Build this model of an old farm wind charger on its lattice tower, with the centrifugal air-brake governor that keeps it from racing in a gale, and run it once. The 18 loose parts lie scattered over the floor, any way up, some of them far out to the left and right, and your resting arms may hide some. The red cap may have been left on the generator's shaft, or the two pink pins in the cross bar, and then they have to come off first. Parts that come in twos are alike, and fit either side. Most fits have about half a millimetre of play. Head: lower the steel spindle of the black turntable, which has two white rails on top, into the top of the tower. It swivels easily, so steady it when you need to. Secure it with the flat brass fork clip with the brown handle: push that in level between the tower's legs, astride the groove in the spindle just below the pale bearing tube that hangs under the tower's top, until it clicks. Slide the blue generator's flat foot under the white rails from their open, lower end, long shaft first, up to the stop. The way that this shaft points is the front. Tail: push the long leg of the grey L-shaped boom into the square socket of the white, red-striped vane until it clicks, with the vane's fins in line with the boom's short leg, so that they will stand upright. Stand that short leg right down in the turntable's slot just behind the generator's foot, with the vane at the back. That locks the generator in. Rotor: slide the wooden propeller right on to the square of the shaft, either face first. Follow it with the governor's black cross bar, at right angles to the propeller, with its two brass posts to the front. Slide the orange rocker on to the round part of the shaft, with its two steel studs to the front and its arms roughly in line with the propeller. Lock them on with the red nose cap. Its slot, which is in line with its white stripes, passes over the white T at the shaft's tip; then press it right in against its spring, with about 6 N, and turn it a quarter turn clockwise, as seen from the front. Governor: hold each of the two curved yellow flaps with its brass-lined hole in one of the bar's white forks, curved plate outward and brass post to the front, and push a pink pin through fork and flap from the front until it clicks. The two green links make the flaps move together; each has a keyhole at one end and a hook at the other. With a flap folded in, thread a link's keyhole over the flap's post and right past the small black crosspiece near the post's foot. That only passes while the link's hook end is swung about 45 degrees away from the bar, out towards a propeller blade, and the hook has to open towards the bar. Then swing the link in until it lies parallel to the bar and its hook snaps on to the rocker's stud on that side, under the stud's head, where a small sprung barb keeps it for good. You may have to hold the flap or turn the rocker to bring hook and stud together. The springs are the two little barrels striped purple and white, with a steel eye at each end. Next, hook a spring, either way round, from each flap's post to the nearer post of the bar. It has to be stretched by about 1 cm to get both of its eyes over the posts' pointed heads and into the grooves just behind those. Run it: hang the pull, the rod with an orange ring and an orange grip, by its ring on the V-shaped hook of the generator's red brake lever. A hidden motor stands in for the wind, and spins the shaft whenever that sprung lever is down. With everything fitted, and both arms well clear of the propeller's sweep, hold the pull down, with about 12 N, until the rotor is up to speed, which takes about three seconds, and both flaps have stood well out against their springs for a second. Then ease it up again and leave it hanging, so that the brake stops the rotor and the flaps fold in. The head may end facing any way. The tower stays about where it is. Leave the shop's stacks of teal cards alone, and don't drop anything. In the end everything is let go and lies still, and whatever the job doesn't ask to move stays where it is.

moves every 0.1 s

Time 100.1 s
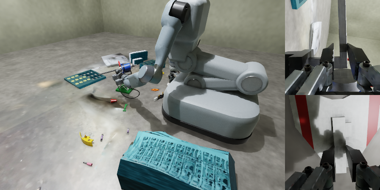C533 R581688599499600500421499439017e607540646 L439637574449504586485401496019e516588442

R501500500500500500484
R501500500500500500484
R501500500500500500484
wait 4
R501487500
R500474499
R494465498495505499490
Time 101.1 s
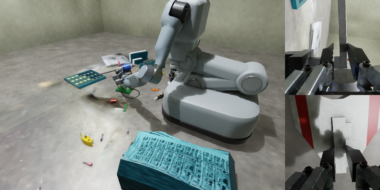C533 R582682599500600499420500440017e610536647 L439637574449504586485401496019e516588442

R489463497491509499490
R485466502493509500490
R484466502492510500490
R485465501490511500490
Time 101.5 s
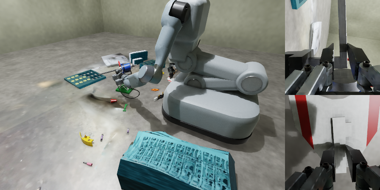C533 R579668598502599486412495452017e620526647 L439637574449504586485401496019e516588442

R486471504493510501490
R486470503493510500490
R486466501491511499490
R485470504493509501490
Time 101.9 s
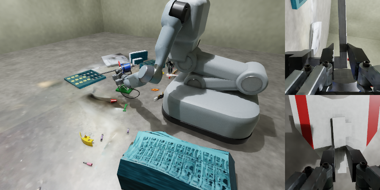C533 R574656599500597475406491467017e629519645 L439637574449504586485401496019e516588442

R486471504493509500490
R487467502491511499490
R486471504493509501490
R487471504493509500490
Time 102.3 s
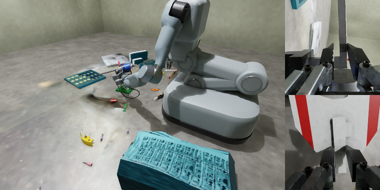C533 R571645599497593463402490481017e637514643 L439637574449504586485401496019e516588442

R487466502490511499490
R486471506493509500490
R488472507494509500490 L506499491
R487467503491511500490 L511499482
